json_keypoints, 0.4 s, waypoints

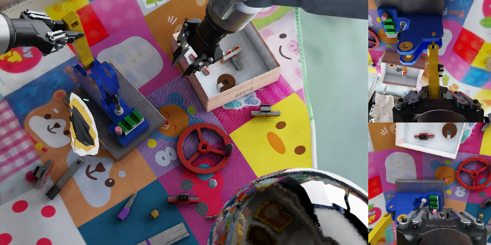R 479 -92 236, 11 41 -90, -95 -21 -21, 29. L 619 67 269, 22 -68 -70, 95 31 0, 20. Camera 33 93 1113, 35 -15 -92, -40 -92 0
{"right": {"points": [465.9, -141.9, 344.1, 502.3, -87.0, 240.8, 455.5, -97.3, 230.5]}, "left": {"points": [592.6, 148.6, 352.6, 637.9, 73.0, 268.7, 599.9, 60.6, 268.8]}}

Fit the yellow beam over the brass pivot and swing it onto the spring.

{"right": {"points": [465.4, -143.0, 343.9, 502.4, -88.0, 240.9, 455.2, -98.3, 230.3]}, "left": {"points": [593.4, 149.7, 343.2, 629.2, 71.7, 258.8, 610.2, 65.5, 258.8]}}
